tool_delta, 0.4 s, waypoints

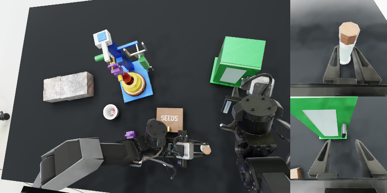R 146 556 109, 18 65 74, 97 0 -25, 44. L 38 646 -52, 94 33 -5, -5 1 -100, 22. Camera 703, -23 96 18, 97 23 0

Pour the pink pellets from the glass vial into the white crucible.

R502502500500500500501 L496500501500499500478
